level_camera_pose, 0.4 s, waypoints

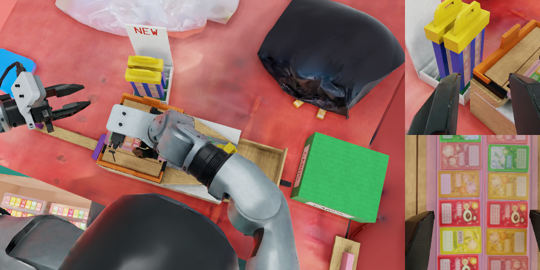R -124 671 167, -47 87 15, 29 -1 96, 58. L -233 608 230, 85 34 39, 42 -1 -91, 30. Camera 788, 0 97 25, 100 0 0
R469668292453587515529499596058 L442652308585534539542499409030

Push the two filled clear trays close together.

R469668292453587515529500596072
